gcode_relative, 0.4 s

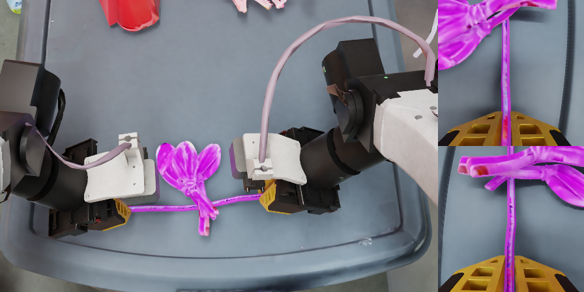R 383 -88 29, -9 55 -83, 99 9 -5, 6. L 368 93 27, -1 -56 -83, -100 -8 6, 5. Camera 154 5 718, 39 -4 -92, -2 -100 4

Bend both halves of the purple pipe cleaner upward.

T1 G91 G1 X0.1 Y5.6 Z9.0 A-9.1 B-0.3 C1.9 S0.0
T2 G91 G1 X-2.8 Y-5.1 Z8.7 A9.3 B1.3 C2.0 S0.0
